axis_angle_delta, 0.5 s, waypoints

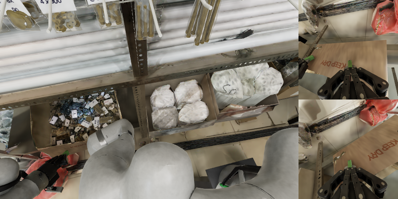R 321 167 113, 51 19 -84, 20 92 33, 0. L 310 396 115, 64 -35 -69, 18 94 -30, 0. Camera 100 -10 1002, 43 -10 -90, -22 -98 0

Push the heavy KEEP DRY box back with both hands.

right position: 2.2 0.1 0.8; rotation: 0.18 -0.85 -0.50 1.9
left position: 2.6 0.4 0.7; rotation: -0.40 -0.65 0.65 2.1; gripper: 0.0
